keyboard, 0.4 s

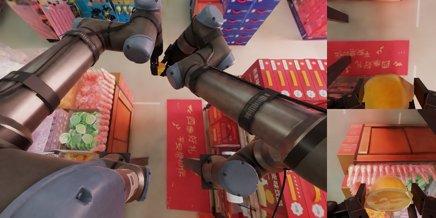R -14 572 395, -50 86 1, -1 0 -100, 63. L -47 566 399, 0 100 0, 1 0 100, 69. Camera 1017, -2 95 32, 100 2 0

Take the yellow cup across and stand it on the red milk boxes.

R> x16 L> z19
